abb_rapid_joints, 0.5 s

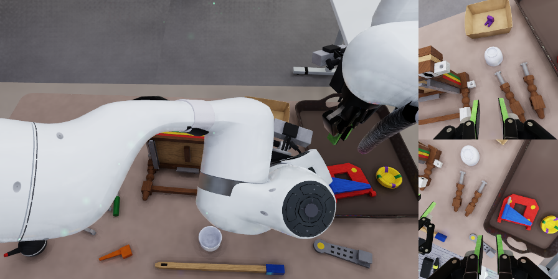R joints 18 -21 -5 -127 1 109 -15, 449 -310 225, 1 5 -100, 48 -88 -4, 23. L joints -49 18 -17 -105 55 126 -81, 410 -155 131, 64 2 -77, -17 -97 -17, 31. Camera 12 -52 743, 63 2 -78, 3 -100 0
T_ROB_R: MoveAbsJ [17.9,-20.6,-4.9,-127.1,1.3,109.2,-14.8], vmax, fine, tool0;
T_ROB_R: g_MoveTo 22.9;
T_ROB_L: MoveAbsJ [-48.7,17.9,-17.2,-104.8,54.9,125.8,-81.4], vmax, fine, tool0;
T_ROB_L: g_MoveTo 31.4;

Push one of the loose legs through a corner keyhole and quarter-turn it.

T_ROB_R: g_MoveTo 22.6;
T_ROB_L: MoveAbsJ [-55.2,25.4,-15.5,-100.6,63.4,125.6,-99.9], vmax, fine, tool0;
T_ROB_L: g_MoveTo 31.7;
